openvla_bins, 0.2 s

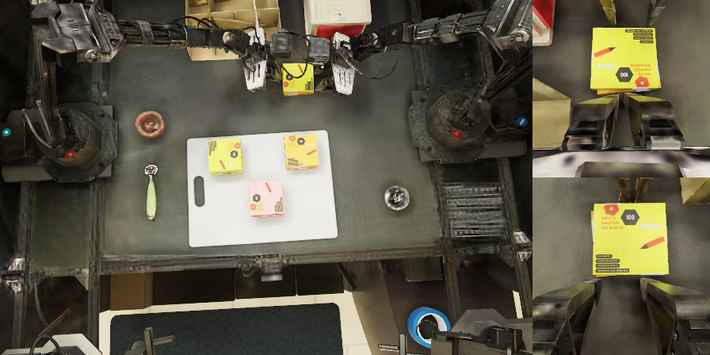R 134 -252 1049, -51 18 84, 1 -98 21, 40. L 30 -266 1055, 61 18 77, -1 98 -22, 4. Camera 1002, 0 -20 -98

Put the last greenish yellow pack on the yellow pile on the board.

128 128 128 128 128 128 177 128 128 128 128 128 128 14
